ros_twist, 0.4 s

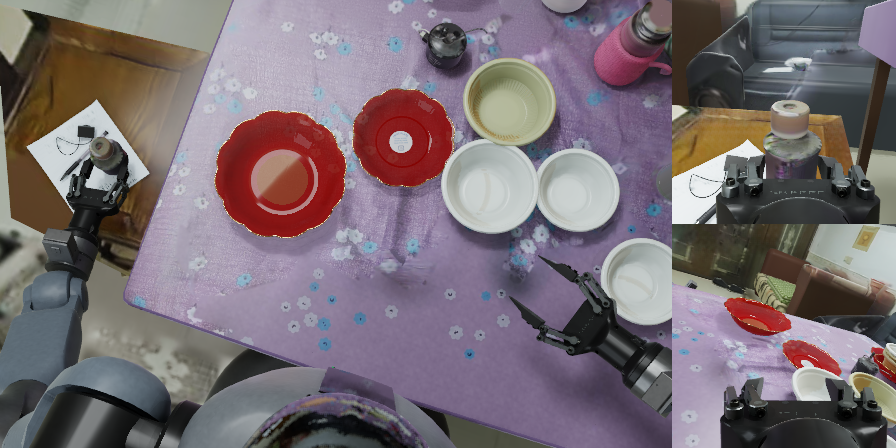R 318 -193 130, 40 85 -34, 89 -27 37, 68. L 360 543 -184, 93 13 -34, 14 -99 1, 57. Camera 119 24 1186, 18 6 -98, 31 -95 0

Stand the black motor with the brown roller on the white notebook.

right_twist: {linear: {x: 0.000, y: 0.000, z: 0.000}, angular: {x: 0.00, y: 0.00, z: 0.00}}
right_gripper: {position: 0.067}
left_twist: {linear: {x: 0.001, y: 0.002, z: -0.065}, angular: {x: 0.00, y: 0.01, z: 0.03}}
left_gripper: {position: 0.016}
